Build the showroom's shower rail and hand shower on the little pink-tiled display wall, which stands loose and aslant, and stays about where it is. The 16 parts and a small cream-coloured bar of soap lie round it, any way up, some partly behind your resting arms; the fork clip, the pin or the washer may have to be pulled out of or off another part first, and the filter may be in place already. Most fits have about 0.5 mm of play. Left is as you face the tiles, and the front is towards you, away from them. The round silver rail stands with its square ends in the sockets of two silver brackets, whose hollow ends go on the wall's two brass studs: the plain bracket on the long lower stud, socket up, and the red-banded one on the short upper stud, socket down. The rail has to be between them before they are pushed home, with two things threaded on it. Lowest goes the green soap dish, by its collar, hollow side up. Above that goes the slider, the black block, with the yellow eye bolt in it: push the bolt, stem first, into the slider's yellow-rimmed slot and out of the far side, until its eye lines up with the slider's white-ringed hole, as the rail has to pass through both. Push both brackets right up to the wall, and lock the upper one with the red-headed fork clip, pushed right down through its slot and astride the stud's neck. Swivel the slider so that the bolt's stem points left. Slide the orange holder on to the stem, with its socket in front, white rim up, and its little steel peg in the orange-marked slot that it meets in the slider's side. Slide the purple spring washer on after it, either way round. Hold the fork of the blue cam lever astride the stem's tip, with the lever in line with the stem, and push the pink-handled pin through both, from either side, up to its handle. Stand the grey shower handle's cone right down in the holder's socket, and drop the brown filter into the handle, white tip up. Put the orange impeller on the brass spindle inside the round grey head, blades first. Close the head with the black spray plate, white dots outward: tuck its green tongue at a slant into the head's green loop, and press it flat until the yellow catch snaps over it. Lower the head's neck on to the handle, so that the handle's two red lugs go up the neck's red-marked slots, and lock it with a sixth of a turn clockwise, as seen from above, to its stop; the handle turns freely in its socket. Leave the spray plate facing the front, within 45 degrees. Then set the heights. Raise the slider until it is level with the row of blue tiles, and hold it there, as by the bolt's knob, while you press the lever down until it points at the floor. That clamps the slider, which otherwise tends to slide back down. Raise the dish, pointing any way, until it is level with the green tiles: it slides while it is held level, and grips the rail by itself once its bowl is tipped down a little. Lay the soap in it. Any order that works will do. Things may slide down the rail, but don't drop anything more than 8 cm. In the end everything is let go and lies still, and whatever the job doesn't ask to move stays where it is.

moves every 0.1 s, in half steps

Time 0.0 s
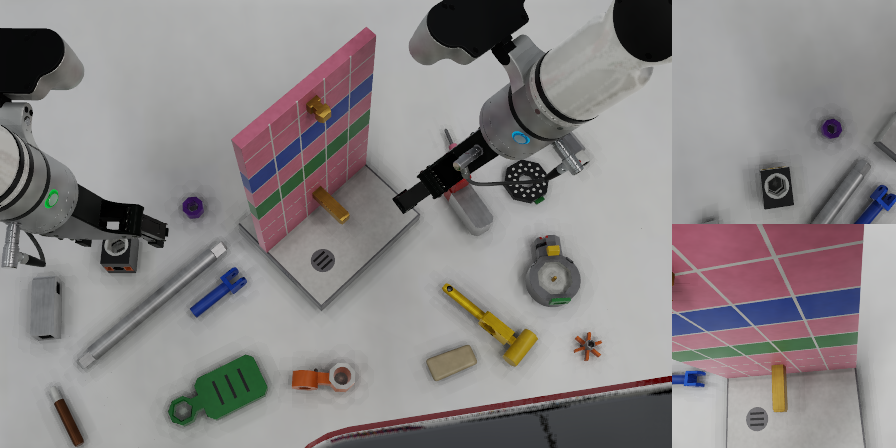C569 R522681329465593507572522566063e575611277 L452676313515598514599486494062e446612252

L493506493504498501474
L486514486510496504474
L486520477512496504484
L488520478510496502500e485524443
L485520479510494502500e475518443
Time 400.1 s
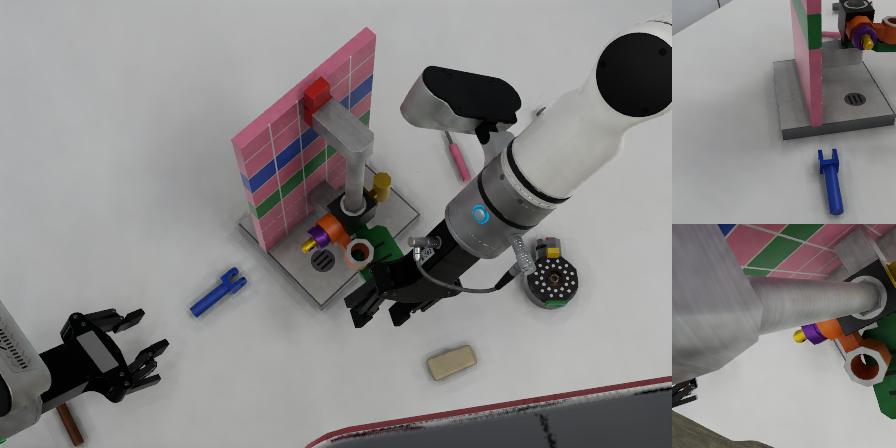C569 R510681296452583473583553517037e591594290 L455697296555566551565505424032e418608215

L498504500
L498504500498502498500
L498504498
L498502500
L498504500498500498500
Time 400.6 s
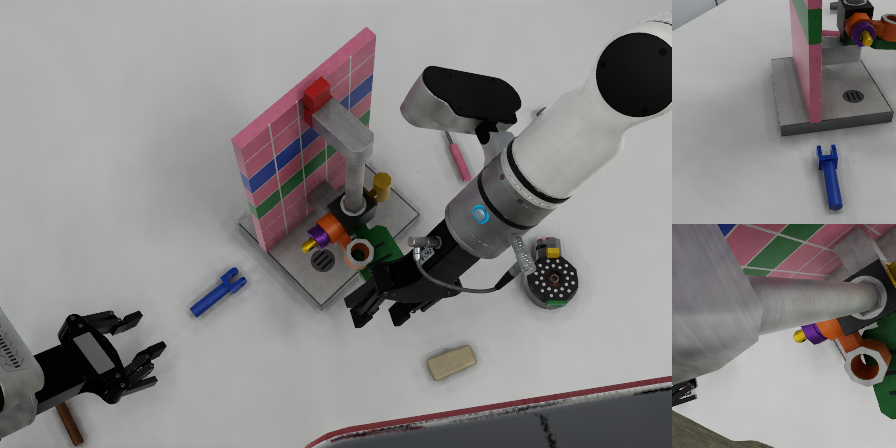C569 R510681296452583473583553517037e591594290 L454698296556566550564503424032e418608217

L498504500
L498504500
L498504500498500498500
L498504500
L500502500
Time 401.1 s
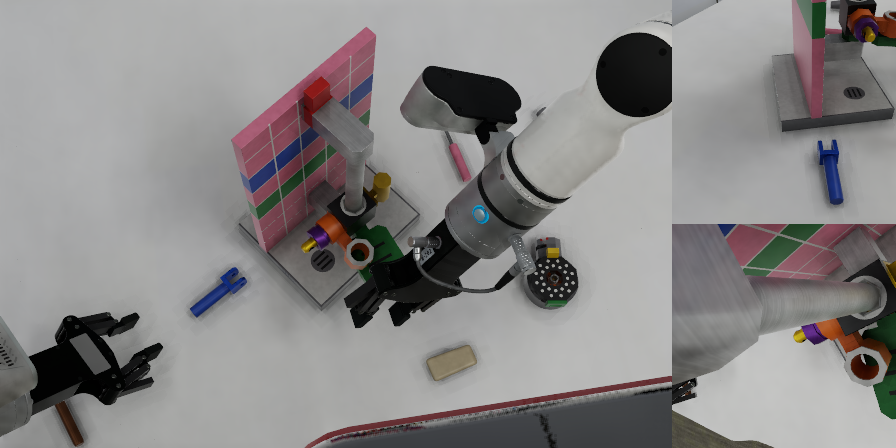C569 R510681296452583473583553517037e591594290 L453699296557566549564501424032e419608219

hold
hold
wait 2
L509504508500500498492
L518508515500500498492
L525506520500502498494
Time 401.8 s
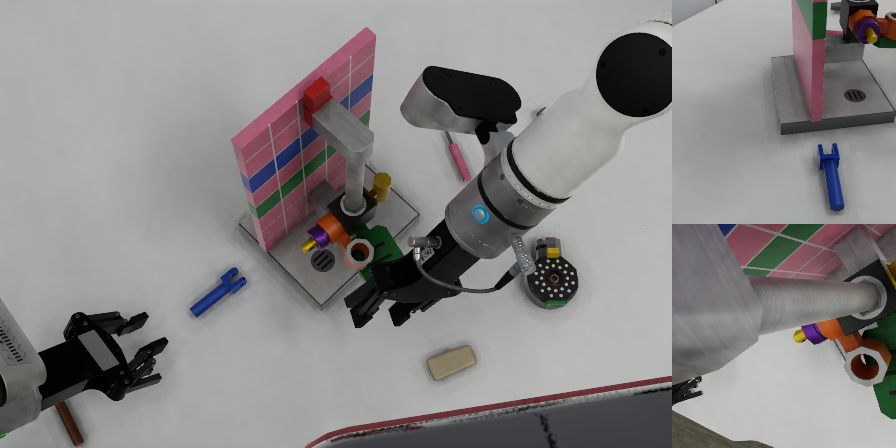C569 R510681296452583473583553517037e591594290 L455700298558565549564501423025e420609220

L523508520
L521508518
L518508513
L516510511
L514512511
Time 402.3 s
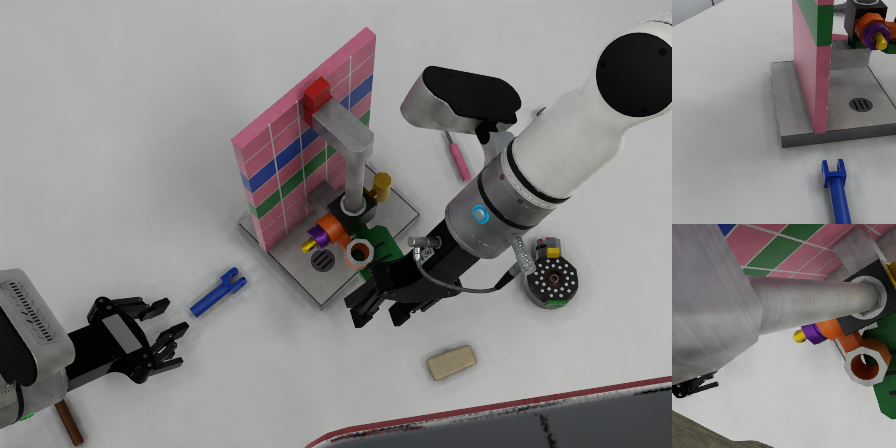C569 R510681296452583473583553517037e591594290 L460702302558565549564500423025e423611224

L514510511
L512508510
L511508510
L511508510
L509506508
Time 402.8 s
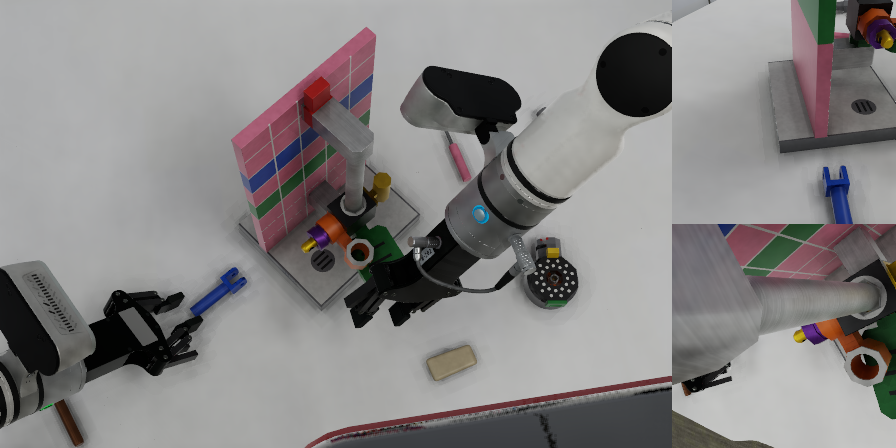C569 R510681296452583473583553517037e591594290 L463704304558565549564500423025e425612228

L509506508
L505508507
L505506507
L507504505
L507504505
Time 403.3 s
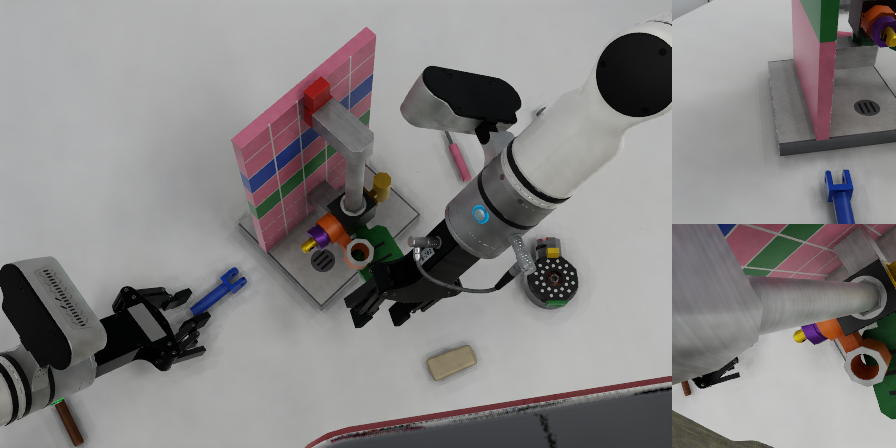C569 R510681296452583473583553517037e591594290 L464706305558565549564500423025e427613230

L505506505
L504504503
L504502503
L504502503
L504502503
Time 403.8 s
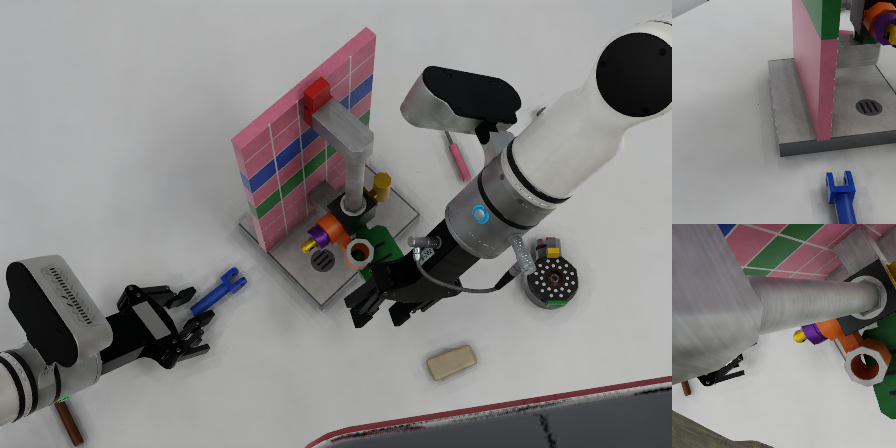C569 R510681296452583473583553517037e591594290 L465706306558565549564500423025e428613231

L504504503
L501504504
L504502503
L506502503
L504504503
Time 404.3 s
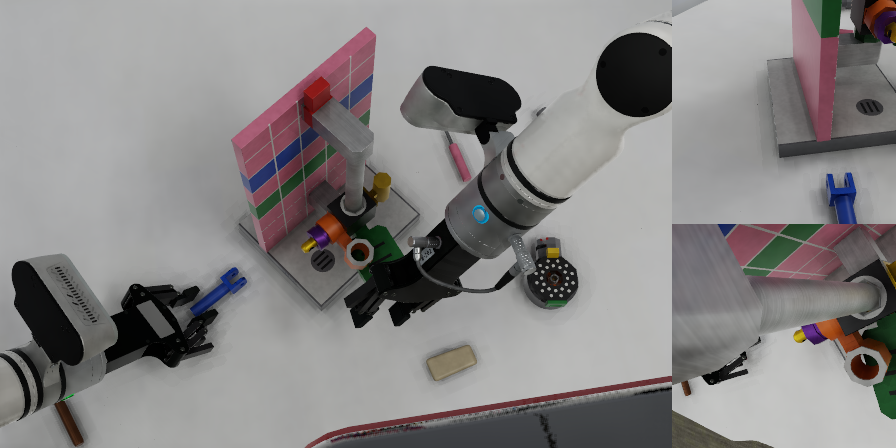C569 R510681296452583473583553517037e591594290 L466707306558565549564501423025e429614232

L503504505
L503502505
L506502503
hold
hold
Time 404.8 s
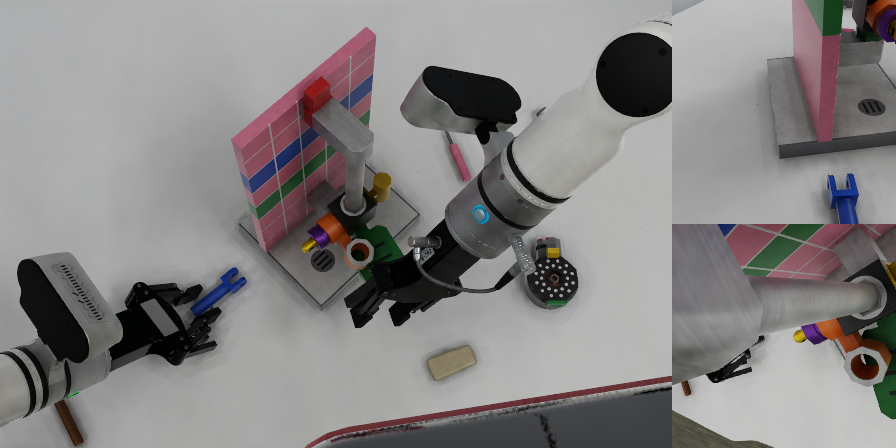C569 R510681296452583473583553517037e591594290 L466708307558565549564500423025e430614234

hold
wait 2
L500502500500498500489
L500504500500498500489
L500504500500498500493
hold
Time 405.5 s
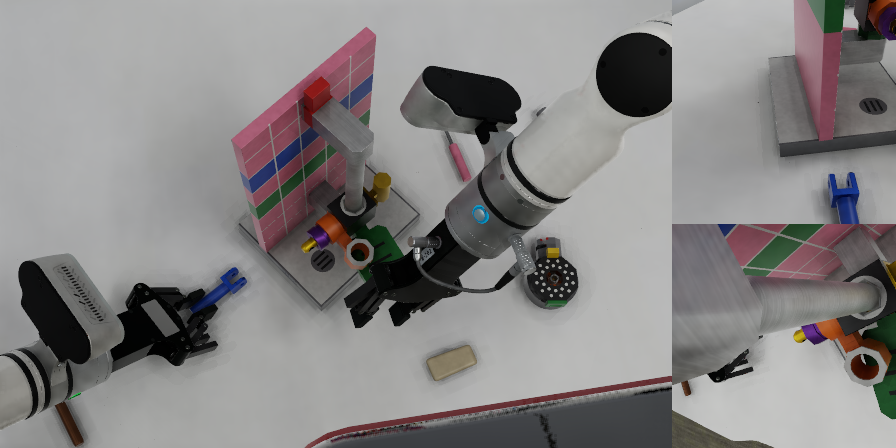C569 R510681296452583473583553517037e591594290 L466708307558565549565500424015e430614233

hold
hold
hold
L500500500500500500485
L500500500500500500485
L500500500500500500489
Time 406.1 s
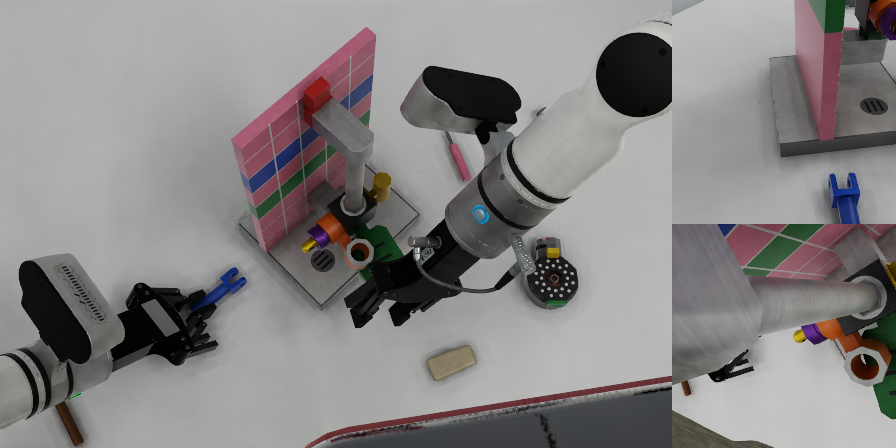C569 R510681296452583473583553517037e591594290 L466709307558565549565501424011e430614233

L500500500500500500489
L500500500500500500489
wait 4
R507504509502500498486 L500494500
R513506518507500495486 L500490500
R520508528510500491490 L496488497
R518506527511500494500 L492490497
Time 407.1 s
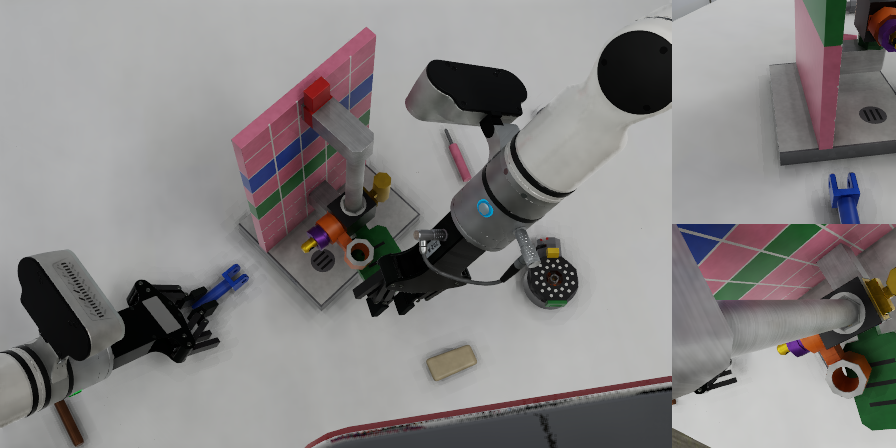C569 R512682300455586477585549519023e591593290 L467706307558565550565500424011e429614231

R516506525511500494500 L494488497
R518506523509500493500 L494488497
R514504523509500493500 L496490497
R514504523509500493500 L496492497
R516506523509498493500 L496490497
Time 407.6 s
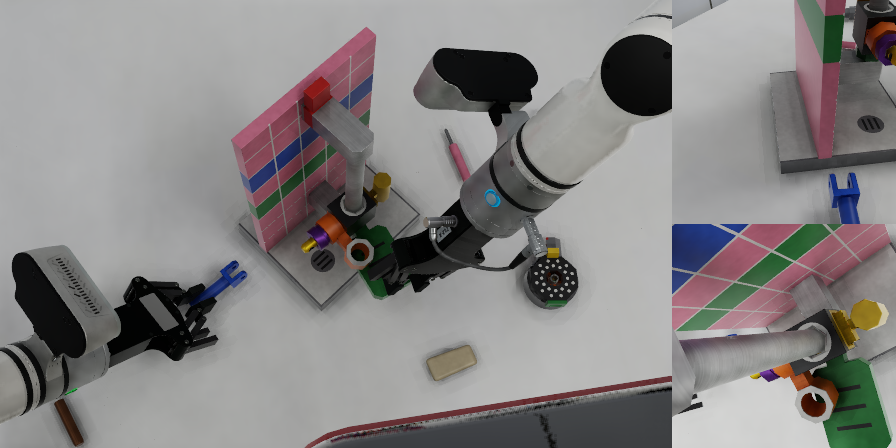C569 R516684305460590484588543523023e592591291 L467703307558565550565500424011e426613228

R518506525511500494500 L496488499
R518506527511500494500 L496488499
R518506525509498493500 L496488497
R518506525509500493500 L497490495
R516506523509502493500 L496492497
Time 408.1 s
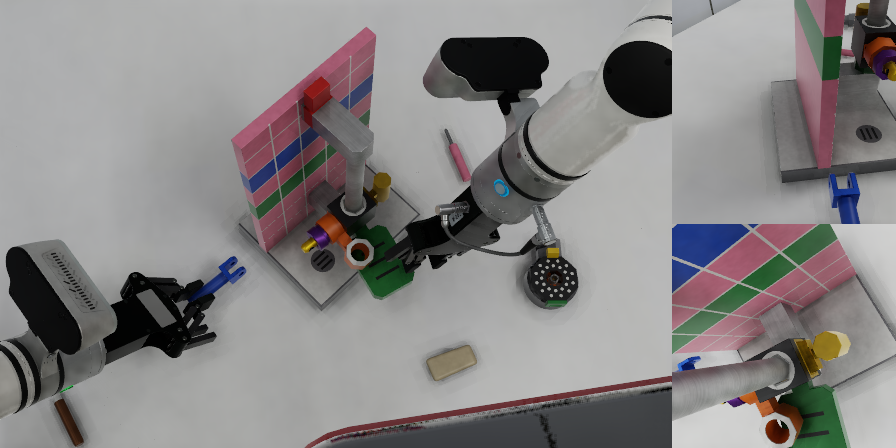C569 R521686311465593492590536526023e592589292 L467700307558565550565500424011e423611226

R514504523509500493500 L500490498
R514504525509498493500 L503486496499500504490
R516506525509498493500 L505486497
R518506525509500493500 L503486496
R518506527509500493500 L503486496
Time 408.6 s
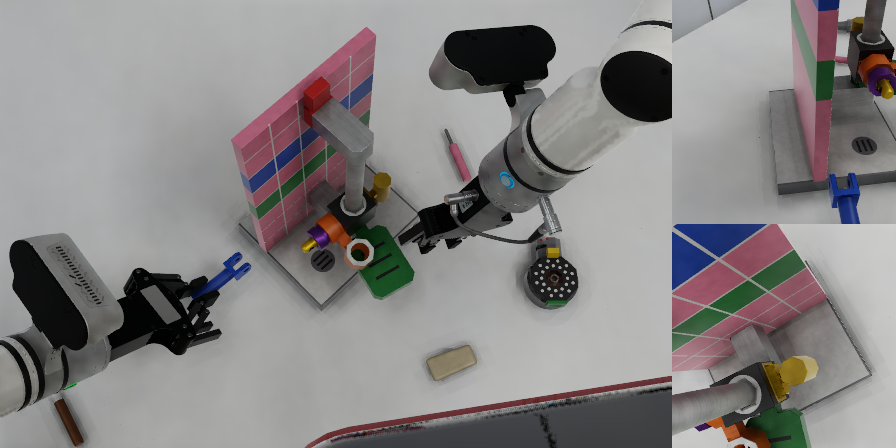C569 R525687317471596499592528529023e592588293 L469696307557565550565501424011e420610224

R518506527511500494500 L503486496
R514504523509500493500 L502490498
R515504521509500493500 L507490497499500504490
R516504523509500493500 L513488494
R518506523510498491500 L513486496
